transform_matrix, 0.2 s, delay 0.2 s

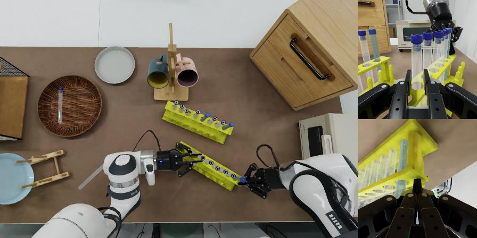R 342 -223 104, -22 62 -75, -95 -33 1, 0. L 439 -60 108, 6 -100 -6, -100 -6 -1, 22. Camera 464 36 897, 16 -3 -99, -1 -100 2
right matrix: 0.240 -0.946 -0.220 0.342 -0.712 -0.325 0.623 -0.223 -0.660 0.007 -0.751 0.104; gripper: 0.000
left matrix: -0.003 -0.998 0.060 0.439 -0.063 -0.060 -0.996 -0.060 0.998 -0.007 -0.063 0.108; gripper: 0.022

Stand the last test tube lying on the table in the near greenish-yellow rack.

right matrix: 0.249 -0.942 -0.225 0.336 -0.717 -0.335 0.612 -0.226 -0.652 0.009 -0.758 0.092
left matrix: -0.007 -0.998 0.055 0.437 -0.074 -0.054 -0.996 -0.023 0.997 -0.011 -0.073 0.135
